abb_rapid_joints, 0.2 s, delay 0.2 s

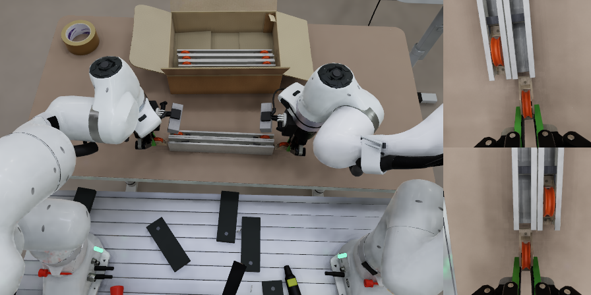R joints 72 -33 -41 -162 -25 138 -35, 289 -191 44, 1 10 -99, 100 -2 1, 13. L joints 0 -33 -35 -163 -34 135 85, 292 208 45, 0 -11 -99, -100 1 0, 14. Camera -196 -9 1026, 43 1 -90, 4 -100 0
T_ROB_R: MoveAbsJ [72.3,-32.6,-41.0,-162.4,-25.4,138.4,-34.7], vmax, fine, tool0;
T_ROB_R: g_MoveTo 13.5;
T_ROB_L: MoveAbsJ [-0.3,-33.3,-35.4,-162.8,-34.4,135.2,85.1], vmax, fine, tool0;
T_ROB_L: g_MoveTo 13.6;

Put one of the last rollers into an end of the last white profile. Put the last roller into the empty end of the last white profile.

T_ROB_R: MoveAbsJ [73.0,-31.9,-41.1,-162.1,-25.0,138.9,-34.4], vmax, fine, tool0;
T_ROB_R: g_MoveTo 0.1;
T_ROB_L: MoveAbsJ [-0.3,-32.8,-35.8,-162.3,-34.5,135.4,84.7], vmax, fine, tool0;
T_ROB_L: g_MoveTo 0.0;
